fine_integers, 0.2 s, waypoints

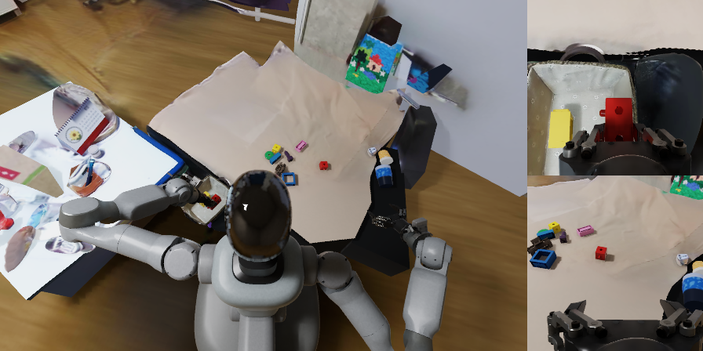R 299 -472 205, 75 28 -60, 35 -94 1, 97. L 371 240 -15, 25 -32 -91, -57 -81 13, 35. Camera -181 -7 1301, 48 1 -88, 6 -100 2
29856,-47196,20510,-26381,-4792,-13209,9660,37065,24036,-1523,27358,-8315,4972,3472

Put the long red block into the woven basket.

29856,-47196,20510,-26381,-4792,-13209,9660,36723,26349,-4415,27319,-8386,4920,0
